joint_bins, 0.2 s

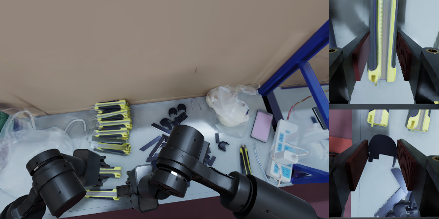R joints -14 88 42 -53 71 80 -35, 407 134 86, -6 34 -94, 99 15 -1, 35. L joints 39 94 -76 -79 -25 117 -139, 466 244 14, -1 0 -100, 100 -1 -1, 31. Camera 435 17 723, 36 0 -93, -2 -100 -1

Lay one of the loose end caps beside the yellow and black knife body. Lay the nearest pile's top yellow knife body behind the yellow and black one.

127 138 126 134 125 124 125 84 128 128 128 128 128 128 128 63
